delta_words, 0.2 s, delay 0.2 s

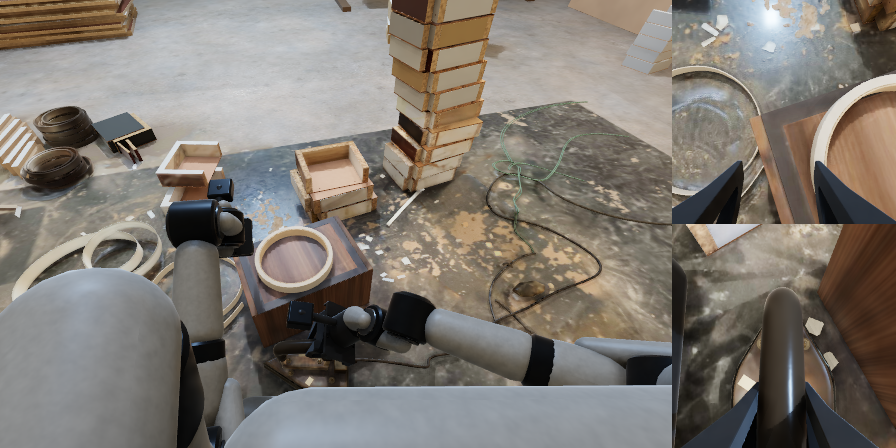R -50 630 272, -62 78 2, 3 0 100, 25. L -210 519 445, -6 82 57, 99 0 11, 44. Base. Camera 740, 0 72 69, 100 1 0

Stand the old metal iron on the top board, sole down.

R left 14 up 21 away 5 tipaway 1 ccw 1 tipleft 3 close 25 L left 45 up 1 near 18 tipaway 2 ccw 1 tipleft 1 open 1 B500500500
